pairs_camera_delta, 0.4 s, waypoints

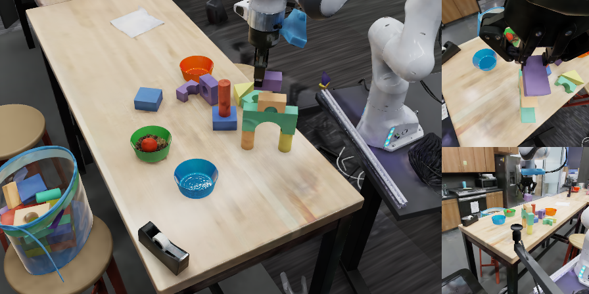R 101 -181 1273, -4 72 69, 12 -68 72, 33. Camera 986, 0 -73 -69

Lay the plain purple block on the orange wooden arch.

position x=+16 y=+10 z=+7 rotation rx=-1.4 ry=-0.4 rz=-0.5 grip=-33
